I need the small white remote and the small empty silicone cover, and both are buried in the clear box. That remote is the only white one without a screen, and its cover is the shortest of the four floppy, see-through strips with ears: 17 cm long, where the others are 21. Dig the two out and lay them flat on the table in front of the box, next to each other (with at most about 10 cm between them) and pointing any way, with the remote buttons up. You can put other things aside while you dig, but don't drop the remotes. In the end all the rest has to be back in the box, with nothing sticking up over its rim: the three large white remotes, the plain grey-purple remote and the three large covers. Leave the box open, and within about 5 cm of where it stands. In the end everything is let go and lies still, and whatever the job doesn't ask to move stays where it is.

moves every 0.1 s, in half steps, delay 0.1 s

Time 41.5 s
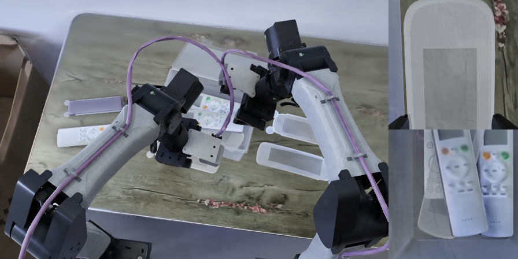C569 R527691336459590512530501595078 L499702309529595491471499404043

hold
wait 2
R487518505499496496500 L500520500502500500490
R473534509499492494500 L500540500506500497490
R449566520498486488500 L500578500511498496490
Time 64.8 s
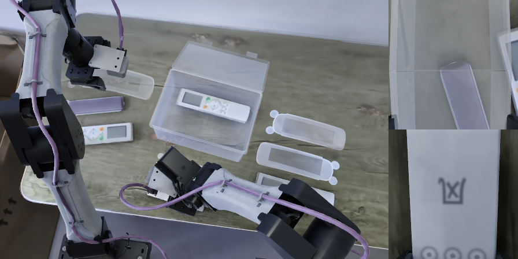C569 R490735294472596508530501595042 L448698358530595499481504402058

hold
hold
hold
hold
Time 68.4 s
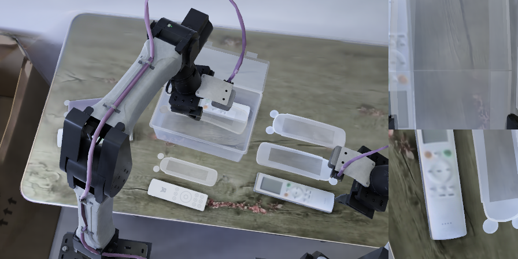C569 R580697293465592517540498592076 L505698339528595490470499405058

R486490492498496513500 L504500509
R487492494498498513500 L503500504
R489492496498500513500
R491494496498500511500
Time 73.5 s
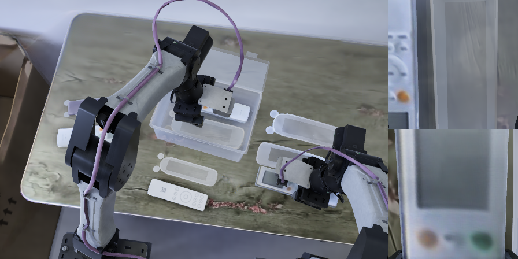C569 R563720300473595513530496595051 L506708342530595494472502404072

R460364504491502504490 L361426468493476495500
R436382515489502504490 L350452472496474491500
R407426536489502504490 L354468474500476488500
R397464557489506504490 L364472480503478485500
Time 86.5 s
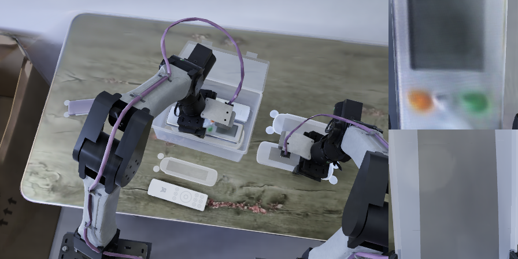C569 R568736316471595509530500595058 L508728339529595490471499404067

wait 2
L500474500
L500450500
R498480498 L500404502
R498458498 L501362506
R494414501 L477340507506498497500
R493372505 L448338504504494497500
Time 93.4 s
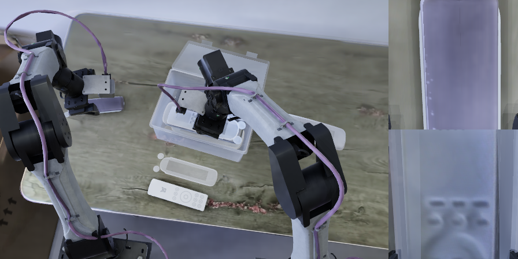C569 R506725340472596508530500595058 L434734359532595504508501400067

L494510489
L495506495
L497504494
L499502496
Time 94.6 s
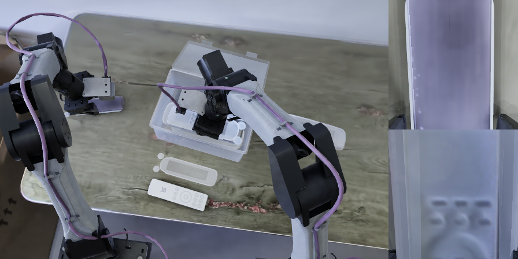C569 R506725340473596508530501595074 L433736357530595502509499400042

L500504502502500500487
R500474500 L500504502502500500487
R500450500 L500504502502500498487
R502402502 L502480502
R504364501 L504456501
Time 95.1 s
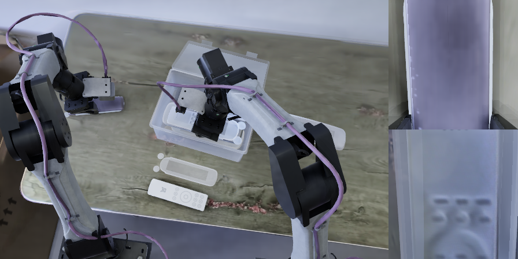C569 R506721340473596507530502595074 L433736357530595502509499400042

R542356494503500504513 L508410498
R582364482501500504513 L512364500
R629410471499498504506 L517324503
R658448473499498504500 L524300499508500500490
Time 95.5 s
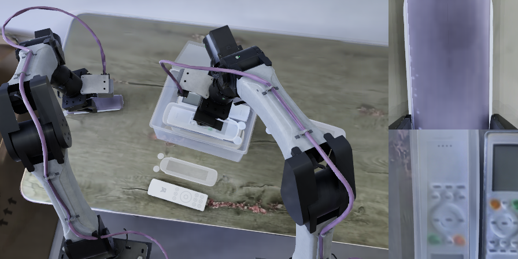C569 R513702341470595510531500595086 L433725357530595500509497400042

R661476470499494504500 L561324480504506499490
R654488466499490506500 L603358462498512498490
R644488468502488508500 L640414446493520497490
R643484468504486509500 L655448447495522497490
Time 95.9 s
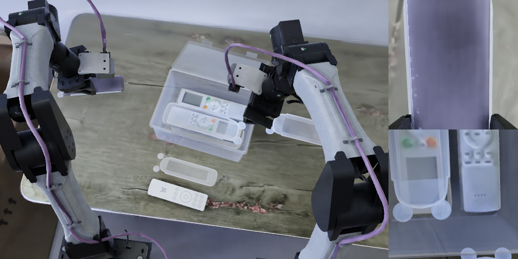C569 R541700340468594510535502594086 L444705356530596500503499400042

R641482470506486509500 L651470450500520498490
R641482468506484509500 L646478455504518497490
R639480469506484509500 L644478468507516497490
R637480473506484511500 L646476474511516496490
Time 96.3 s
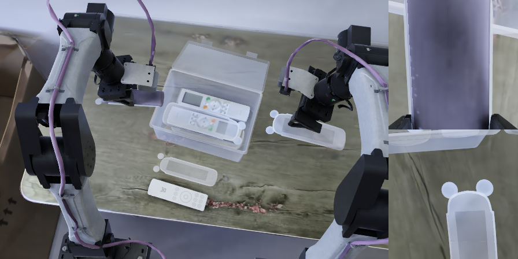C569 R567698338465593513535500594086 L469705347529595491488494401042

R625490473502484512500 L648474477511516496490
R612498470498484513500 L650476475511516496490
R576498471498484511500 L640474477511514494490
R548496472498486509500 L631476482511512494490
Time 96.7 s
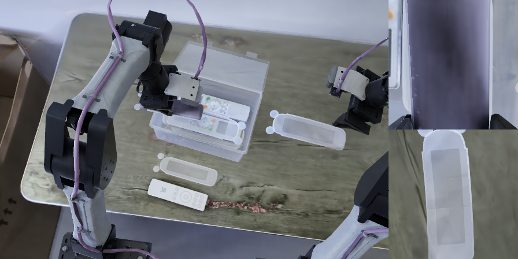C569 R589697337462591515534499594086 L493706340527596488475495403042

R515494475498488509500 L601478495511508494490
R498494480497490507500 L576482503509504494490
R493496483495494507500 L542486508507500495490
R493498485495496507500 L523482512505498495490
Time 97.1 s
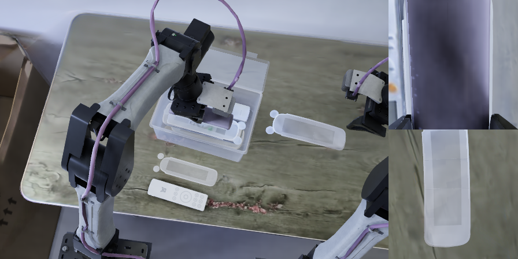C569 R592697336461591514531499595086 L506706337527596488470496405042

R493498487495496507500 L515480513507498495490
R493500487497498505500 L513480512507500495490
R494500489 L512480510507500495490
R497500493 L512480510507500495490
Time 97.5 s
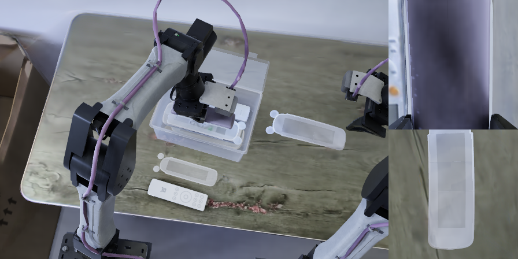C569 R591697335459591513529500596086 L507706338527596488471496404042

R497500493 L512482510507500495490
R497500494 L508484509506500497490
R499500494 L505488503
L502492502
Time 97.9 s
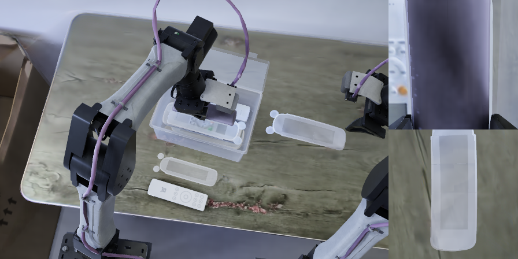C569 R591697335459590512529501596086 L508704340528595491471499404042

L500496498
L500496498
R502496500 L500496498
R502496500 L500496498
R502496500 L500496498
R502494502 L500496498
R502494502 L500496498
R502494502 L500496498
R500496502
hold
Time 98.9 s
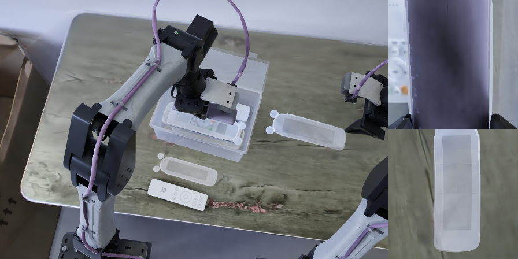C569 R591697334458590511529501596086 L508704340529595491472499404042

hold
hold
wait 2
R491520506500500498500 L502528498
R482540510497500496500 L504556497
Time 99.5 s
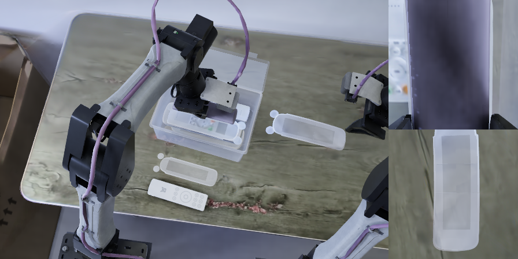C569 R591697334459590512529501596086 L508704339529595491472500404042

R465574517496500491500 L506586497
R452598528497500484500 L509602502
R446616535498500478500 L510590510
R453622542499502474500 L509582515
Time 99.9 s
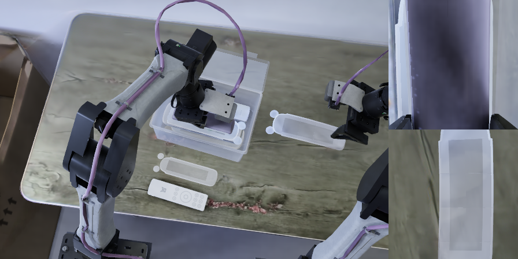C569 R582711334460591506527506596086 L507715337528596490471498404042

R470612545503506475500 L509560515
R482606542504506479500 L506546511
R498600531503506485500 L503534506
R505600517500506490500 L500530502
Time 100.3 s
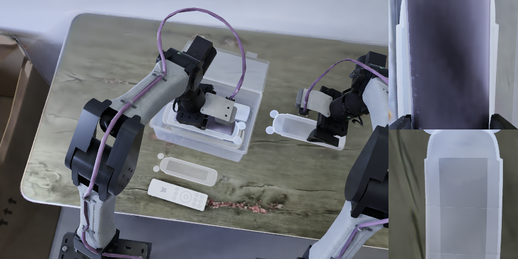C569 R576723338467594508528502596086 L508719339529595492471501404042

R507586507498504492500 L500532498494500503490
R504574501499502494500 L497532496493500503490
R505552503 L497528496494500503490
R504538501 L497518496
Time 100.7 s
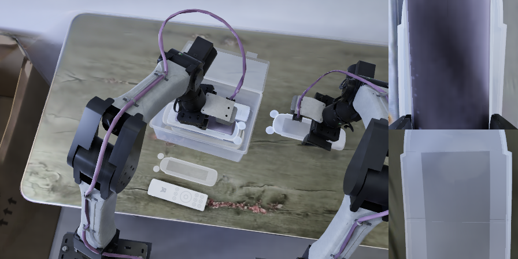C569 R576733338469595510529500596086 L508722339529595491471499404042

R504530501 L500506498
R502528498495502497500
R501530494493502497500
R501530494491502498500
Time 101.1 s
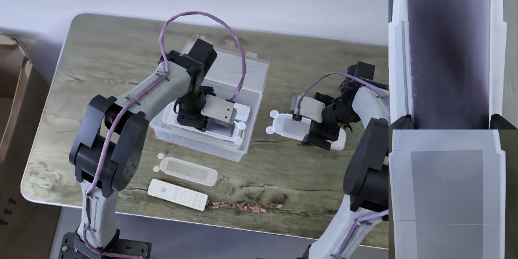C569 R576734339470595511530498595086 L508722339528595491471499404042

R501524494493500497500
R499516496
R498504500
R500504500
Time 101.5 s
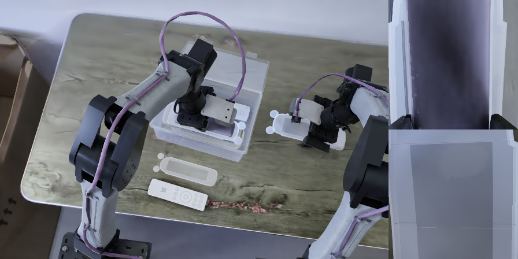C569 R577736338470595509530501595086 L508722339528595491471499404042

R498504500498500498460 L500500500500500500517
R498504500498500498460 L500500500500500500517
R497504496498500500478 L500500500498500500513
R497504496498498500485
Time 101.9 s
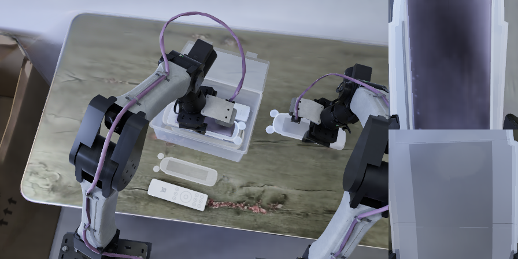C569 R577736339471595509530500595060 L508723339529595491471499404057

R497504496498498500486
R497504496498498500486
R497504496 L500496502
R497504496 L500496502
R497504496 L500478502
R497504496 L500460502
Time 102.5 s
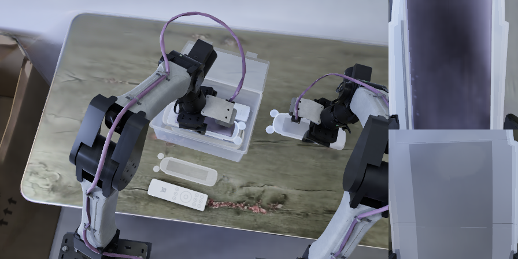C569 R577736339471595509530500595060 L508723339528595491471499404057

R497480496 L500428502
R495456497 L498402498
R491410498 L477384496500500498523
R492366502 L456376492500498498523
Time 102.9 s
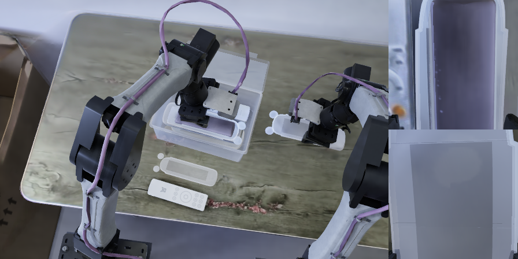C569 R576735338471595505530504595060 L510712341529595491471500404068

R493328507 L420392489501494496512
R493304503508502498490 L391410495503490493500
R475308495 L373434498504490491500
R454322485 L373454496504492491500
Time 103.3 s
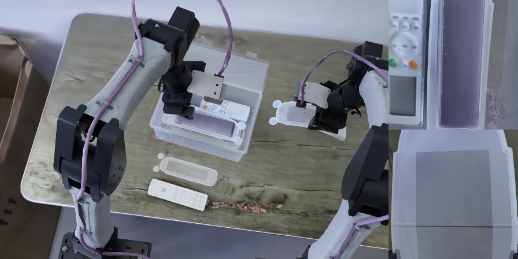C569 R575715341472596508529500596060 L498699343532595494478502402079

R410370477 L376466494504494491500
R377410475496504503490 L383466494506496491500
R355448477496506503490 L385464496508496488500
R353466486501508504490 L385460498508498488500
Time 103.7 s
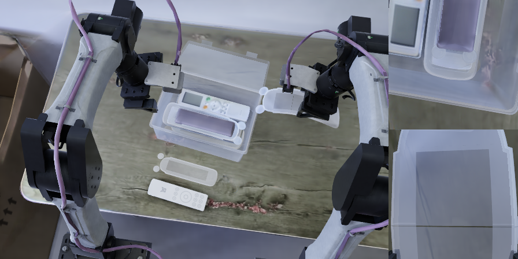C569 R560699341472596506525502597060 L477695346535594499488503401079

R358476495503512504490 L387462496508498488500
R363478507509514502490 L389458497508498490500
R362474515513516502490 L404460500508500490500
R361476517513516504490 L416466498506500491500
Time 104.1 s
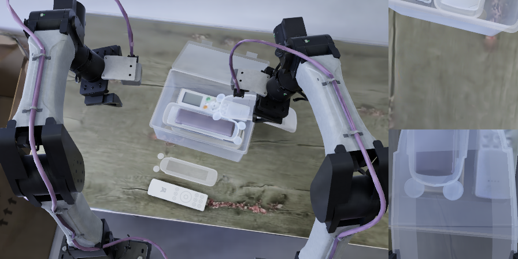C569 R531700338472596501523505597060 L454689348539592506497508400079

R370478521511516504490 L442480495502504491500
R377482530511514504490 L459490490500504492500
R408482532511514504490 L484492489499506494500
R432480528511514506490 L496492489499506496500
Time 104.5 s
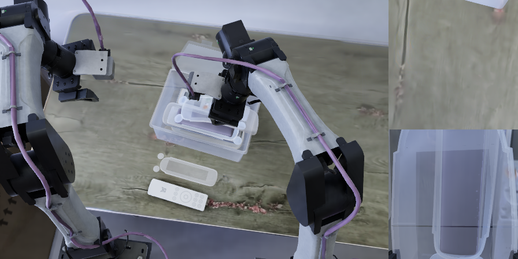C569 R510701337474596502524505597060 L445688349542591508499509400079

R468474525511514506490 L502492491499506496500
R487470525511510506490 L502494491
R497472525511508506490 L500496492
R496472523511506506490 L501496494
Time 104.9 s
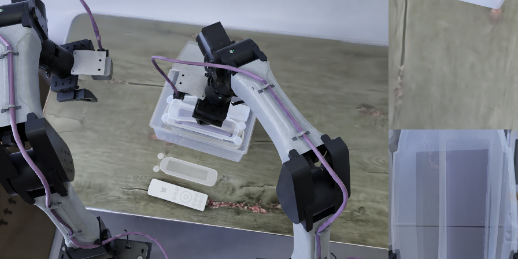C569 R506701337474597503527504596060 L446687348542590507497509400079

R496474521509506506490 L501496494
R496474521509504506490 L499498496
R498476519509504506490
R498484513507502505490
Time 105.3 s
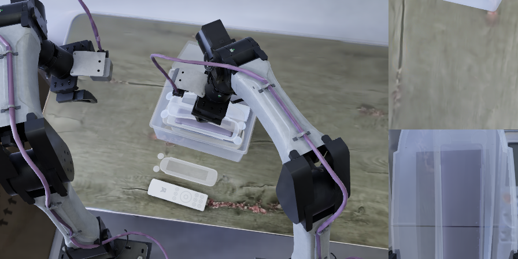C569 R506699339473596505529503596060 L446687348543590506496509400079

R499490506
R498490502
R500490500
R500490500
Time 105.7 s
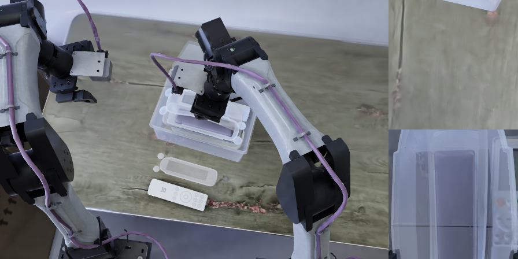C569 R505699340472596507529501596060 L446687348544590506496509400079

R500492500
R500492500
R500492500
R500492500
R500492500
R500492500
R500494500
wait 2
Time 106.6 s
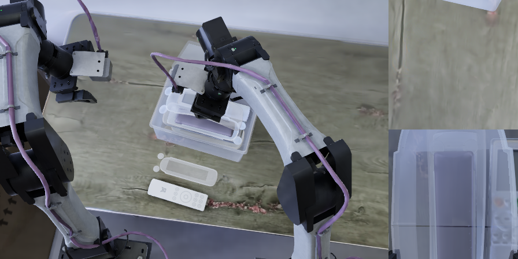C569 R505698340472596508529501596060 L446687348544590506496509400079

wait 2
R500522498
R502542498
R501574496
R503600495
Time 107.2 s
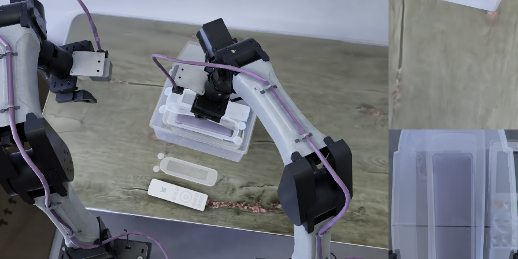C569 R505700340471595508529501596060 L446687348544590506496509400079

R500600502
R498590509
R494572513
R498568509
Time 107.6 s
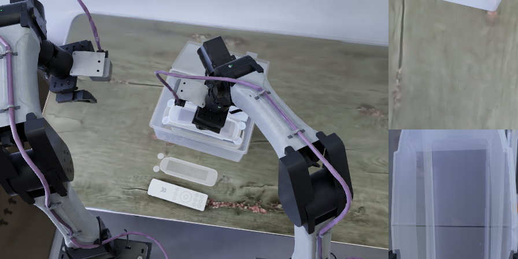C569 R506713339471595508529501596060 L446687348544590506496509400079

R499556504
R502550498
R501544496495500497490
R504544491493500495490
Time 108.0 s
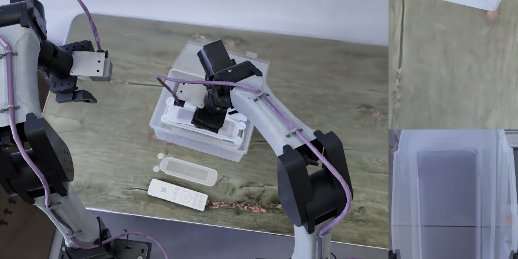C569 R505714341470595512529498596060 L446687348544590506496509400079

R506544489491500496490
R506542489491500496490
R506538489491500496490
R504528491493500495490
